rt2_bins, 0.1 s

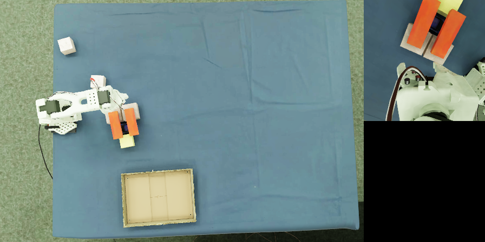R 170 32 90, -2 0 -100, -81 -58 2, 48. Camera 343 -103 1113, 3 8 -100, 100 -2 2

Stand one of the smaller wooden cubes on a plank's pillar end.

0 124 132 127 128 129 139 129
